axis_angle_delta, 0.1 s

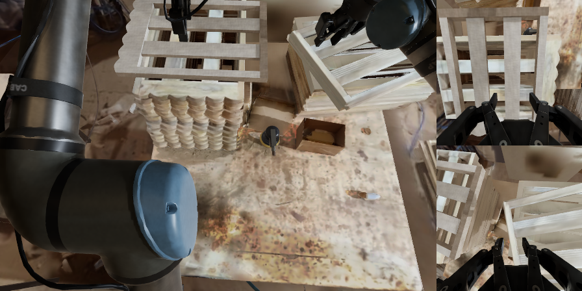R 735 -47 328, 16 21 -96, 29 -94 -16, 47. L 721 326 371, 0 0 -100, -100 1 0, 74. Camera 194 203 829, 40 4 -91, 5 -100 -2

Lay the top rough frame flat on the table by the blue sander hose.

right position: 1.7 -5.8 -0.4; rotation: -0.17 0.10 -0.98 18.8; gripper: 4.7
left position: 0.0 0.0 0.0; rotation: -0.18 0.97 -0.13 0.1; gripper: 7.5
